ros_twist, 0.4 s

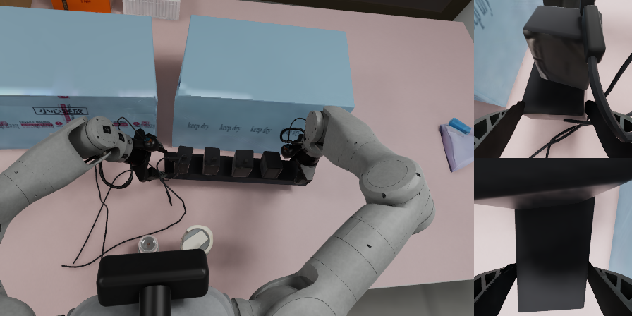R 433 -425 92, -2 0 -100, 100 -6 -2, 70. L 469 -39 92, 11 -68 -72, -99 -8 -7, 72. Camera -1 -1 1056, 44 -23 -87, -11 -97 20

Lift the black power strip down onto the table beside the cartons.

right_twist: {linear: {x: 0.001, y: -0.058, z: -0.080}, angular: {x: 0.00, y: -0.01, z: 0.00}}
right_gripper: {position: 0.031}
left_twist: {linear: {x: 0.000, y: -0.058, z: -0.081}, angular: {x: 0.00, y: -0.01, z: 0.00}}
left_gripper: {position: 0.034}
